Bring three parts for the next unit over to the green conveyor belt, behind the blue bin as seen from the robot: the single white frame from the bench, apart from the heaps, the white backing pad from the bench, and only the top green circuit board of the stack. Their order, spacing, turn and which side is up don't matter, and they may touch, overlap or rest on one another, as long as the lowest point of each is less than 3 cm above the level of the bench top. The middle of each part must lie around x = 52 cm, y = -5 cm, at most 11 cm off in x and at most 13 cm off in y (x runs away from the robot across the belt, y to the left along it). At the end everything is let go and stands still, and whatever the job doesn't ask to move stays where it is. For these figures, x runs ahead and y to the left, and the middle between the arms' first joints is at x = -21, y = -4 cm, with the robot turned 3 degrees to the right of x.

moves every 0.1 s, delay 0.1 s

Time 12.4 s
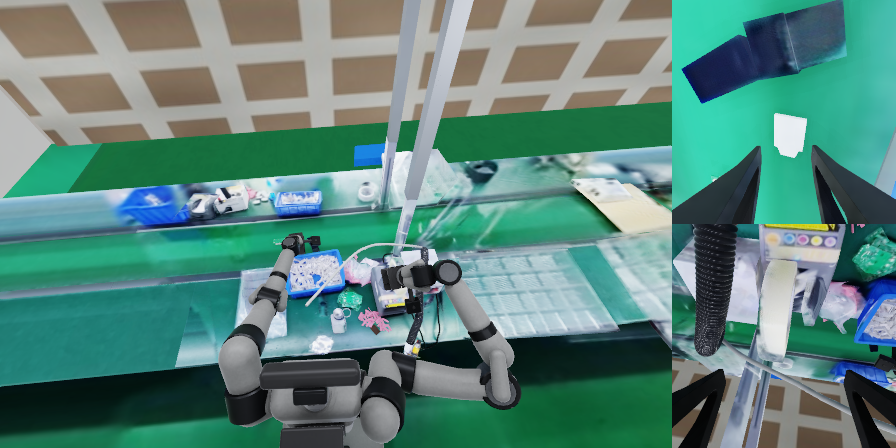C551 R549716364505586551402513487090e592698279 L450788437503596528512528405038e442710337

hold
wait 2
L505487500500502500500
L509475500499504500500
L516461499499509500500
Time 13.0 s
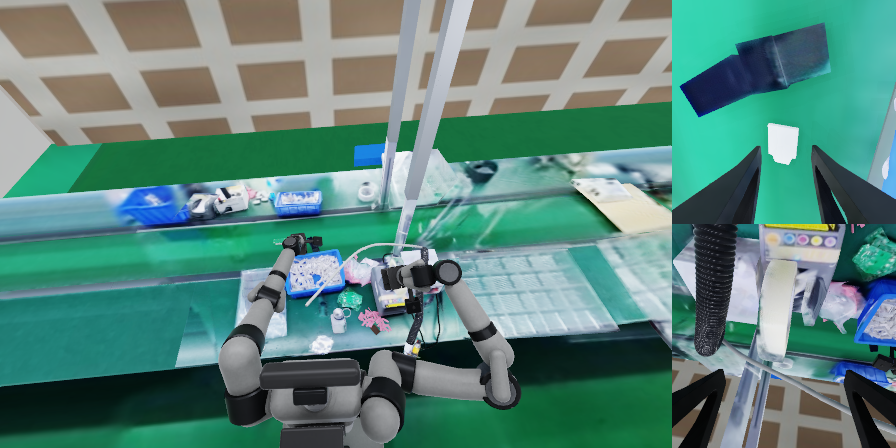C551 R549716364505586551402513487090e592698279 L455785436506596526507526404038e440706337

L523457496499513500500
L529460485498516501530
L531461480498516500530
L521472476498512500517e472494494
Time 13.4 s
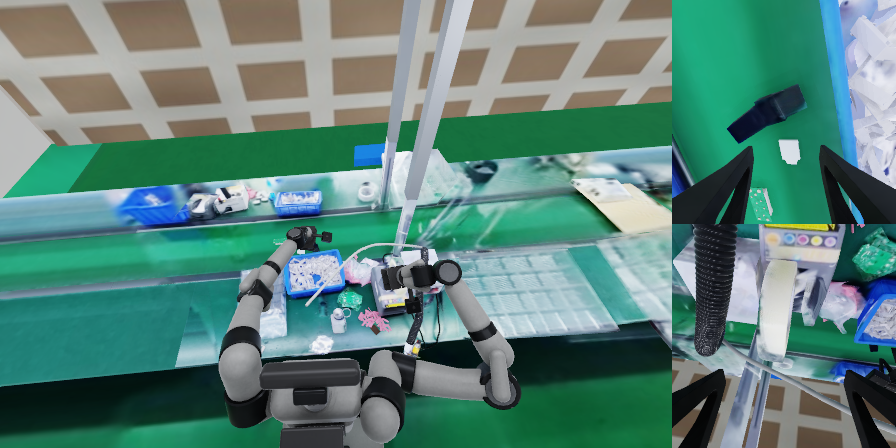C551 R549716364505586551402513487090e592698279 L467770432512597522489524403058e434699337

L512479478499508500500e475496494
L509485476499508501500
L506492484499505501500
L507492483499505501500
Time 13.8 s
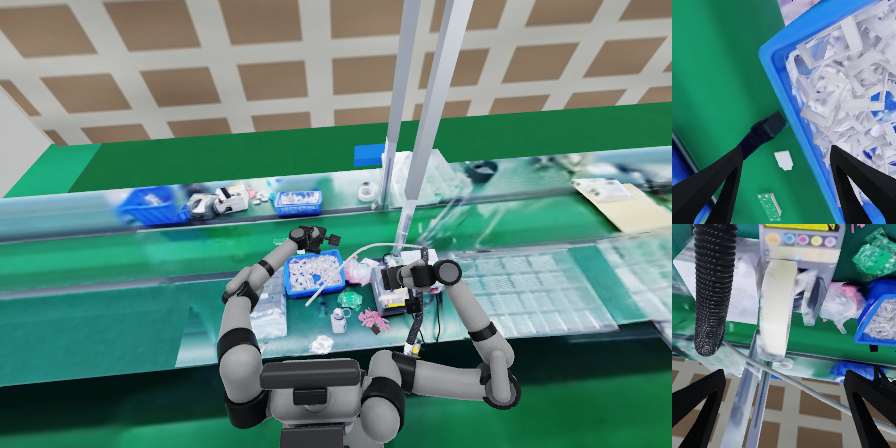C551 R549716364505586551402513487090e592698279 L477761422515597518473522406067e424695334

L511489477499506500500
L515487471499509500500
L508492481500505500500
L505496481500505500500
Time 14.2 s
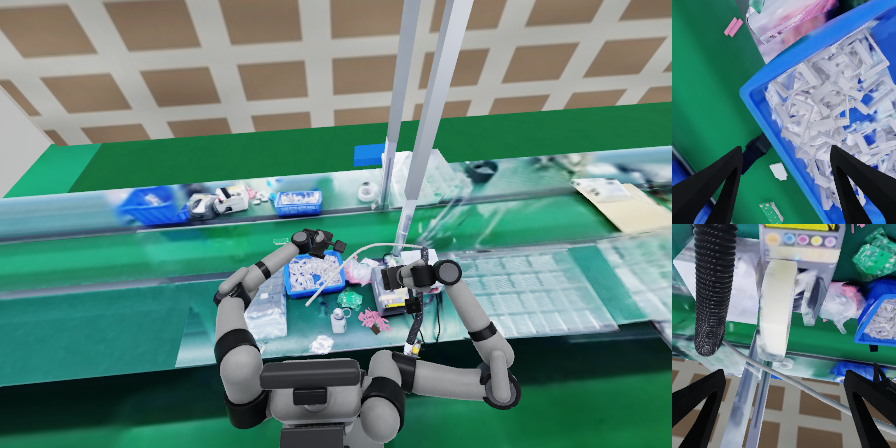C551 R549716364505586551402513487090e592698279 L483756413518597516464522409067e420693333

L509498475500507500500
L514498468499509500500
L510498480500505500500
L507504483501505499500
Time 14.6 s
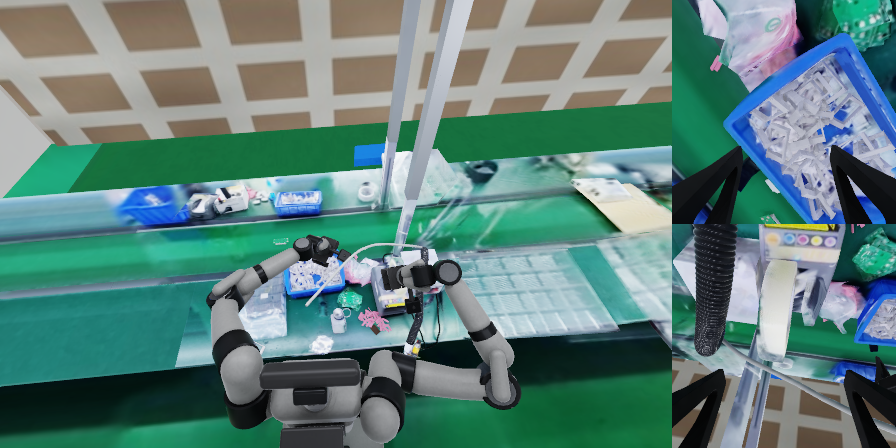C551 R549716364505586551402513487090e592698279 L489755402520597513454521414067e416692331

L509511477501507499500
L514515469500510498500
L510511480500507499500
L507515485501506499500
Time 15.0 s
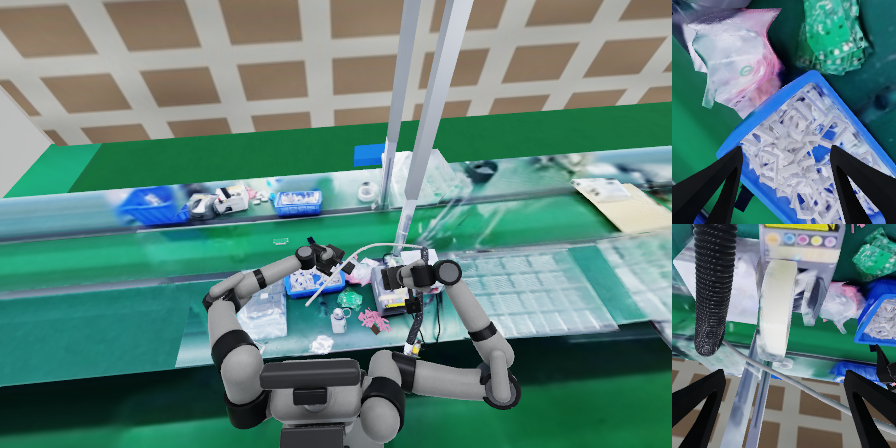C551 R549716364505586551402513487090e592698279 L494759392523597511446522419067e414693329

L510521482501508499500
L514527476501511499500
L510519482500507500500
L512518487501506501500
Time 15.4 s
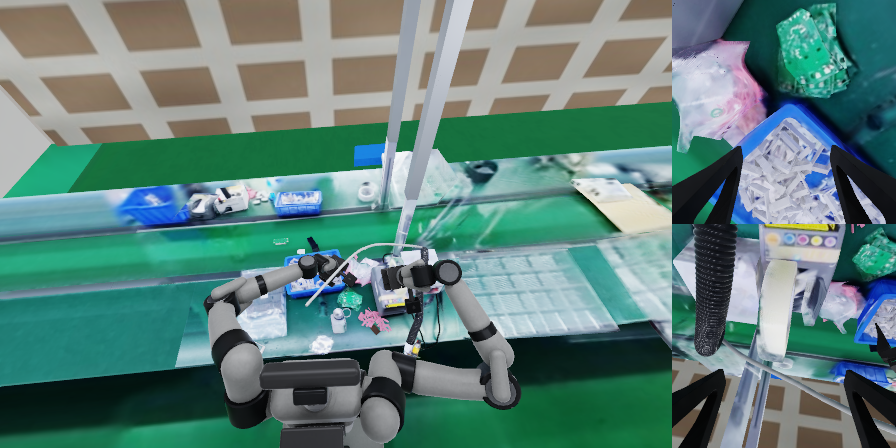C551 R549716364505586551402513487090e592698279 L497768385524597508438522425067e415697329

L517522486502508501500
L521527482503510501500
L511521486501506502500
L512516492501505505500
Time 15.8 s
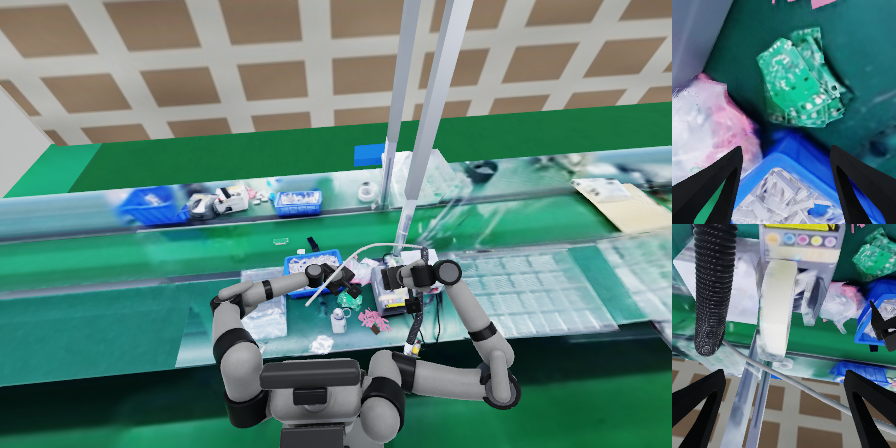C551 R549716364505586551402513487090e592698279 L502775380523597509431522431067e417700330

L515514497503505507500
L518514494503506507500
L512510494501504504500
L509507500501502505500
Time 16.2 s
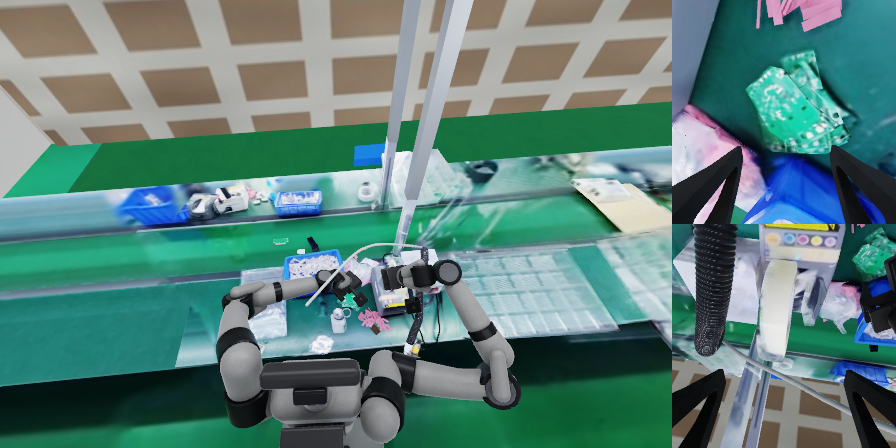C551 R549716364505586551402513487090e592698279 L508780377515598509424518438067e425702332

L507508501502502508500
L510508500502502507500
L511505499502502505500
L507503501502501504500
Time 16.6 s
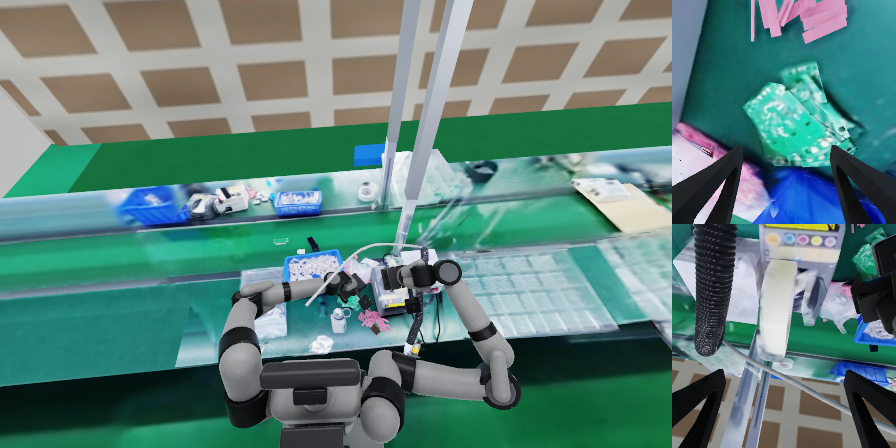C551 R549716364505586551402513487090e592698279 L511783378507599510421512439067e430703333

L504504501501501504500
L504504502501501504500
L504504502502501503500
L505504500502501503500
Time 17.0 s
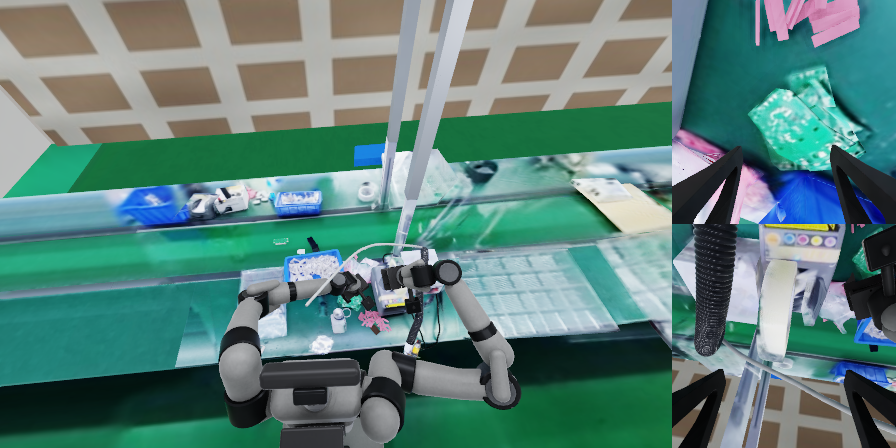C551 R549716364505586551402513487090e592698279 L512785378502599510420508440067e434703334

L503504501501500503500
L502502501
hold
hold
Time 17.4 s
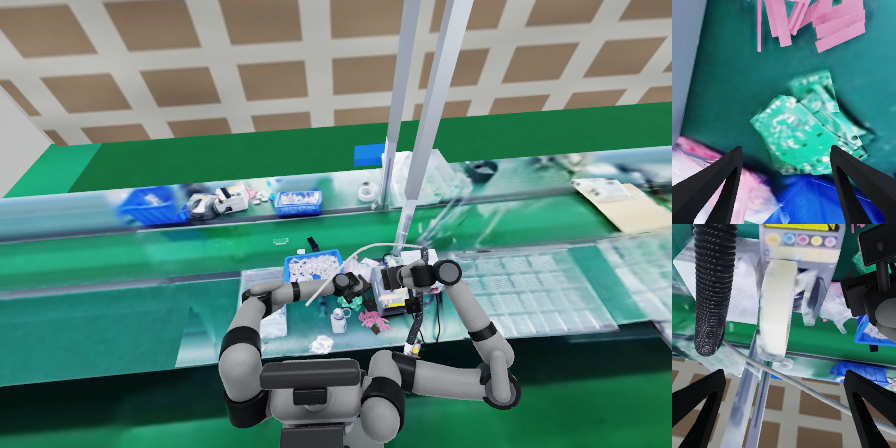C551 R549716364505586551402513487090e592698279 L512786378500599511420506440067e436703334

hold
hold
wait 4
L499502500499501502500
L498504500497502505500
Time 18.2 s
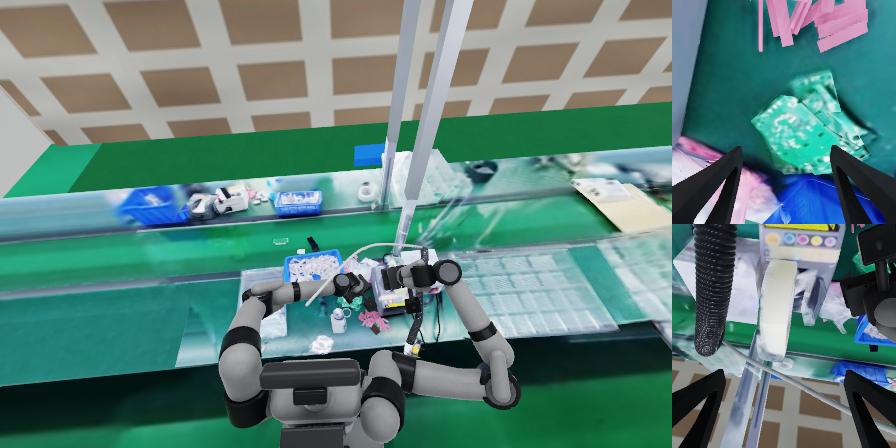C551 R549716364505586551402513487090e592698279 L512786378498599511420505440067e438703335

L499505499496502506500
L502504497495503506500
L502503496495504506500
L501503497496503506500
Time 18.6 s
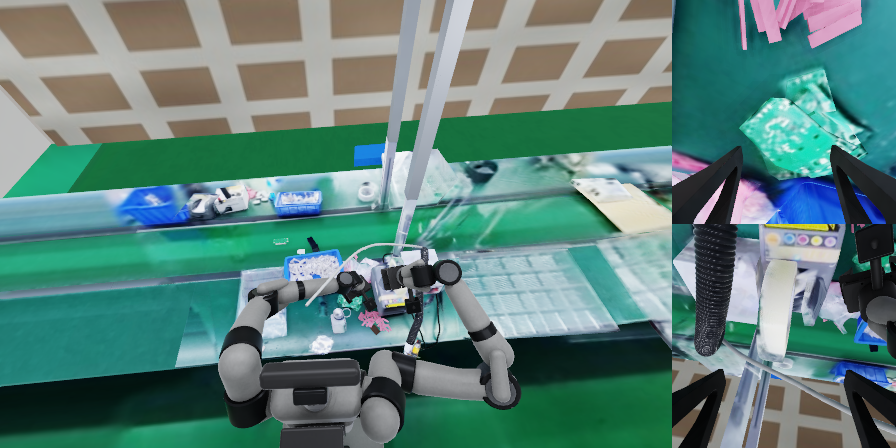C551 R549716364505586551402513487090e592698279 L511789378489599505418494443067e441703335

L501502496497501502500
L501501495
L500502493498500499500
L500502494
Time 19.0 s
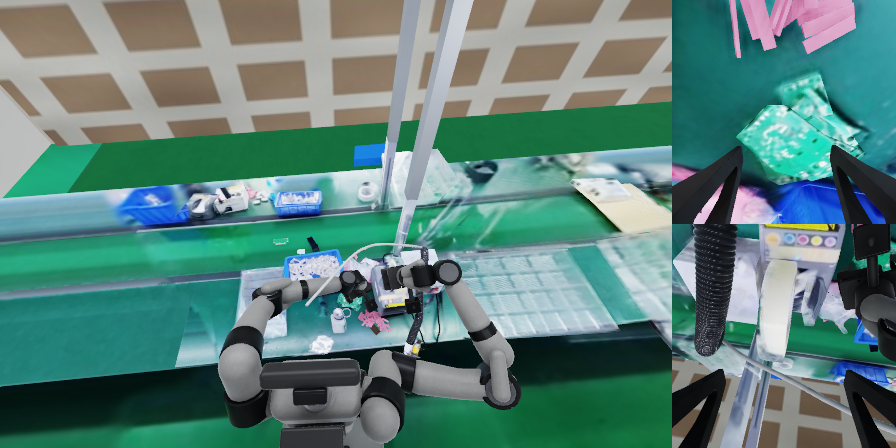C551 R549716364505586551402513487090e592698279 L512789377487599504418491444067e444703335

L498502495498499499500
L497501494497498498500
L497501493497498498500
L497502494497498499500e497496500
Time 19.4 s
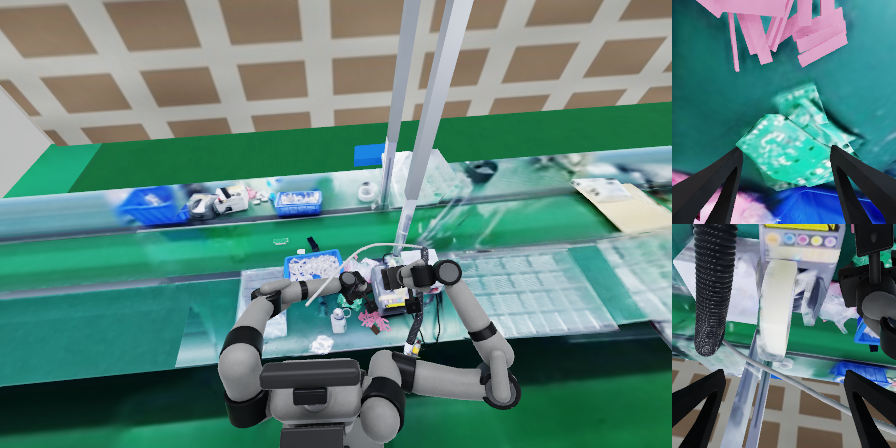C551 R549716364505586551402513487090e592698279 L511789375488599501418491443067e443703335

L498502493497498499500e498496500
L498500494
L498499495498498498500
L498500494497498498500
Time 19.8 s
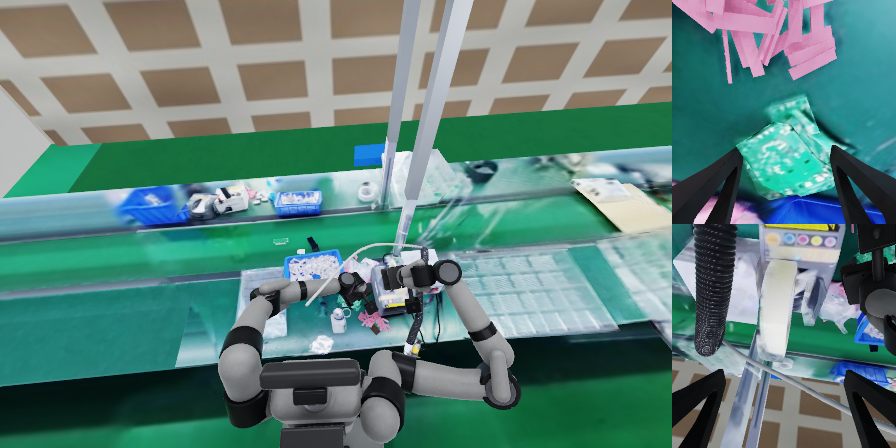C551 R549716364505586551402513487090e592698279 L512789372490599498419490442067e442703335

L497501495497498499500
L498501494498499499500
L498500493498499498500
L497500494498498498500
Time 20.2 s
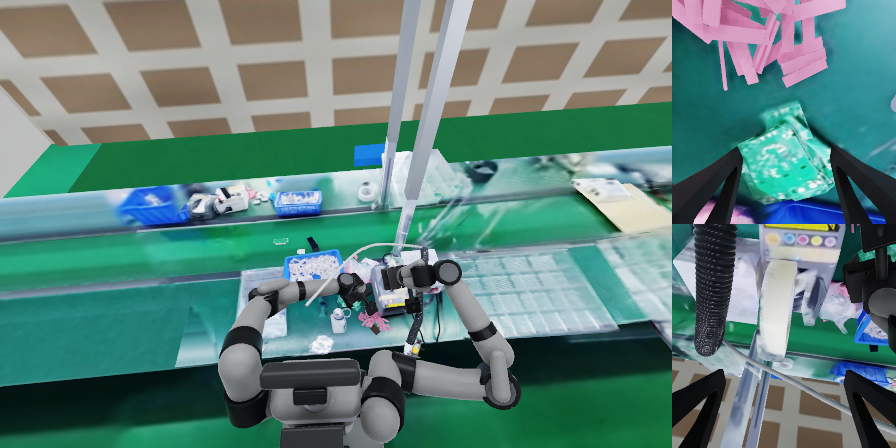C551 R549716364505586551402513487090e592698279 L512789371491600496420491441067e441703335

L497499498499497498500
L498497500499497498500
L498496500499497498500
L498497501
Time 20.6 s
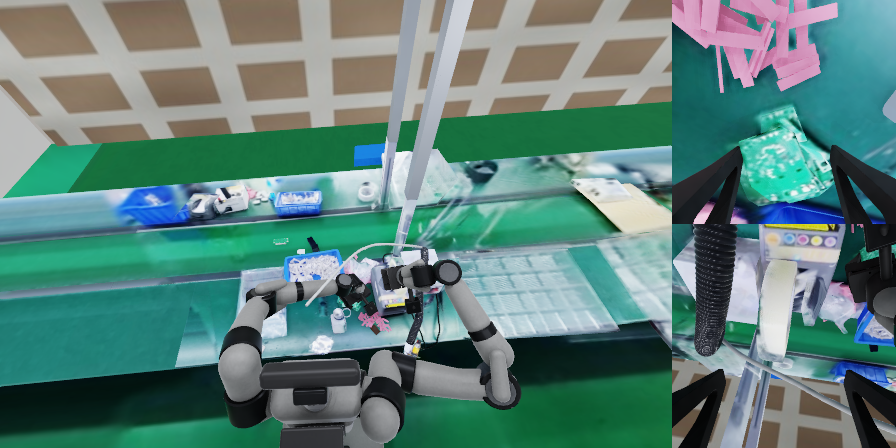C551 R549716364505586551402513487090e592698279 L511789370493600495421491439067e439703335

L498498503501497498500
L498498504501496497500
L498497504501495497500
L497497504501495497500
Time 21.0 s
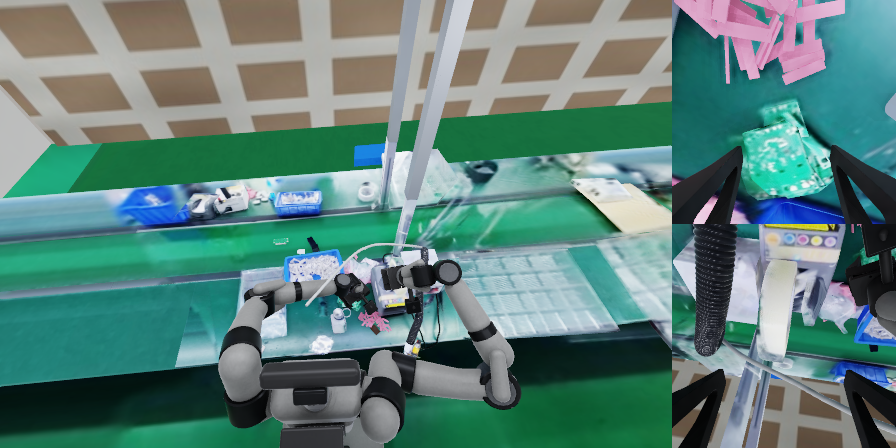C551 R549716364505586551402513487090e592698279 L510788372495600497424495435067e438703335

L498498502501497498500
L498499503501496498500
L498499505501495497500
L498499504501495497500
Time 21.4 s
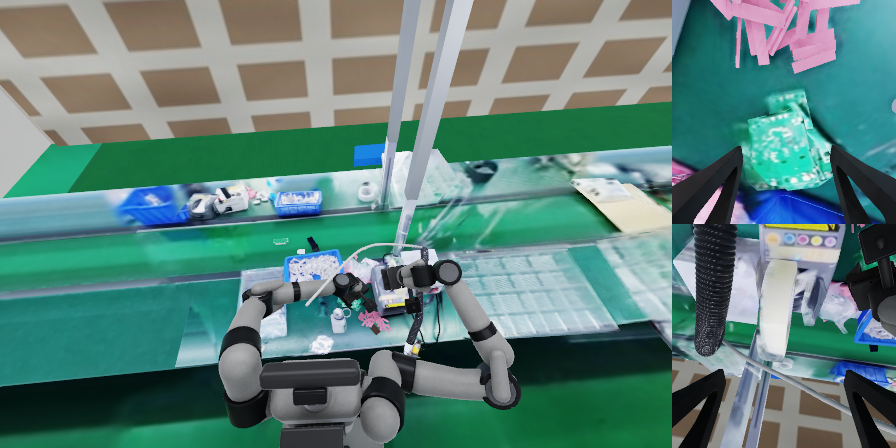C551 R549716364505586551402513487090e592698279 L510787373498600500427499432067e436703334

L497500502500497498500
L498501499
hold
hold
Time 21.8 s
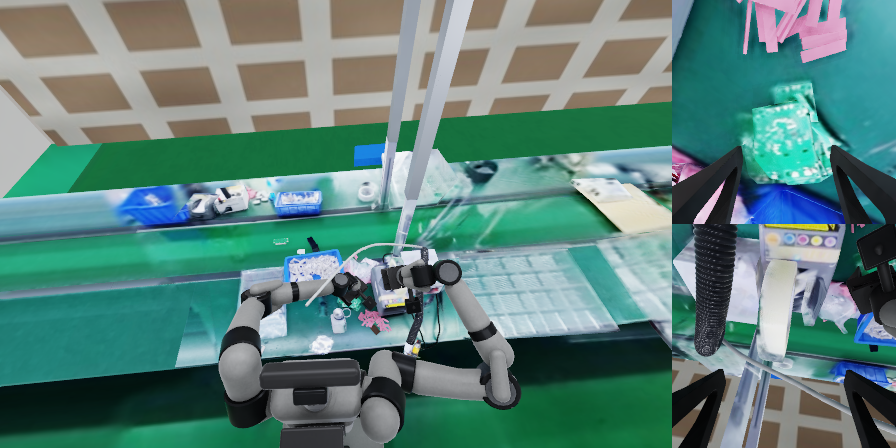C551 R549716364505586551402513487090e592698279 L510787374499600501429500430067e435703334

hold
hold
hold
hold
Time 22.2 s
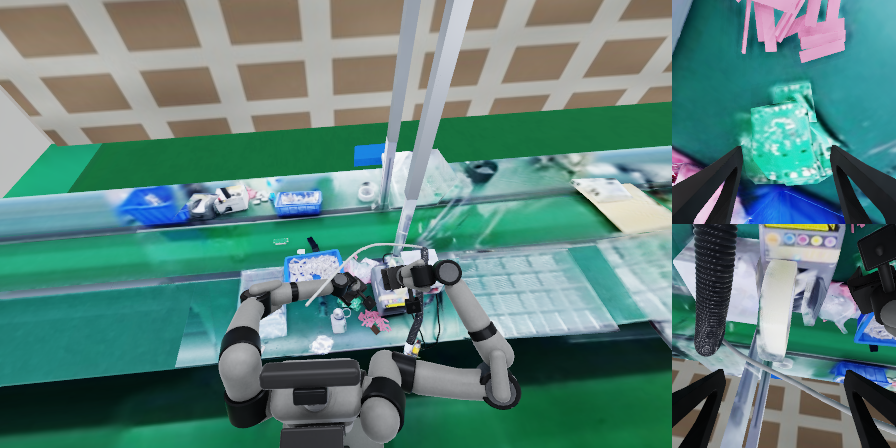C551 R549716364505586551402513487090e592698279 L509787374499600500429500429067e435704334

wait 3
L500501501500499499500
L500504502
L500507501
L500508500
L500508501
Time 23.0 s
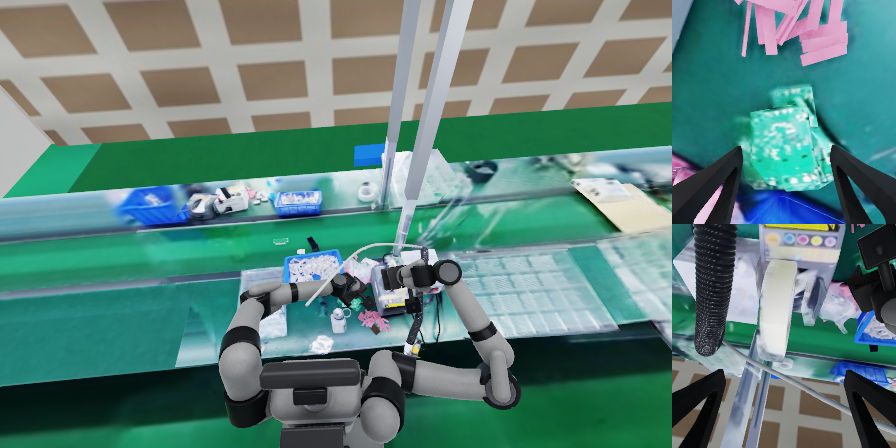C551 R549716364505586551402513487090e592698279 L509789374501600500430500428067e435704334

L502507500
L502504501501500500495
L502502501502500500494
L503502501502500499494
